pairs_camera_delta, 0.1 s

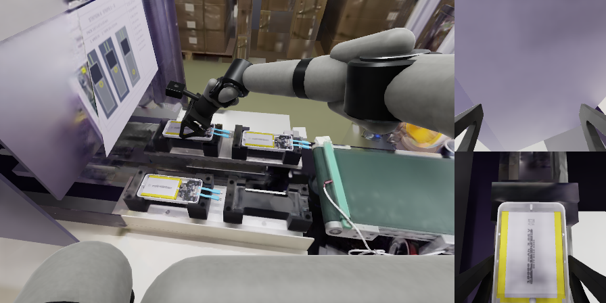R -122 -71 664, -63 47 62, 12 -72 68, 67. L -406 45 191, -26 -44 86, -4 89 45, 89. Base. Camera 676, 1 -69 -72

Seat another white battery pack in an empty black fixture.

R: position x=+1 y=+3 z=+3 rotation rx=-0.2 ry=-0.1 rz=+0.1 grip=-12 | L: position x=+0 y=+0 z=+0 | base forward=+0 left=+0 turn_left=+0.0
